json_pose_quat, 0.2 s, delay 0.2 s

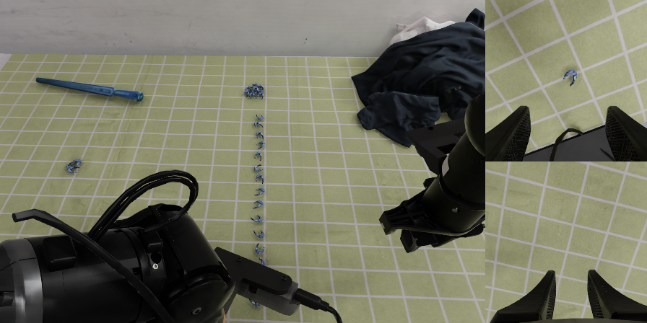R 284 -203 88, 12 2 -99, 20 -98 0, 28. L 137 63 72, -1 0 -100, -46 -89 0, 54. Camera 11 18 525, 68 0 -73, 0 -100 -1
{"right": {"position": [0.284, -0.203, 0.088], "rotation": [0.004, -0.993, -0.102, -0.063], "gripper": 0.028}, "left": {"position": [0.137, 0.063, 0.072], "rotation": [0.000, -0.971, 0.237, 0.004], "gripper": 0.054}}

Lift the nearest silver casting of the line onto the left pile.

{"right": {"rotation": [0.004, -0.993, -0.102, -0.062]}, "left": {"position": [0.133, 0.067, 0.069], "rotation": [0.008, -0.971, 0.240, 0.005], "gripper": 0.055}}
